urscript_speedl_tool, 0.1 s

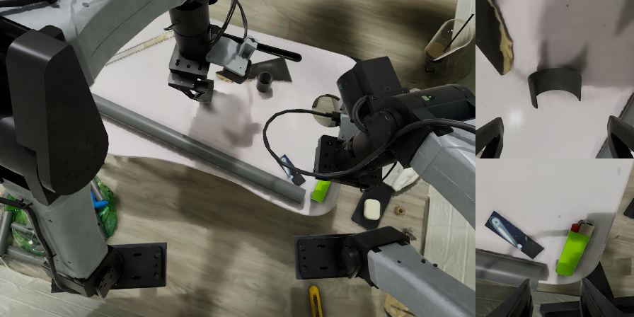R 179 493 88, -8 99 -6, 98 7 -19, 40. L -65 491 283, -2 100 -5, -21 -5 -98, 85. Camera 569, 2 97 23, 100 -2 0

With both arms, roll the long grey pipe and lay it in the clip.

speedl(in_tool([0.008, -0.046, 0.006, 0.17, -0.18, -0.63]), a=5) # right
rq_move(150) # right
speedl(in_tool([-0.097, 0.034, 0.018, -0.21, -0.15, 0.13]), a=5) # left
rq_move(47) # left
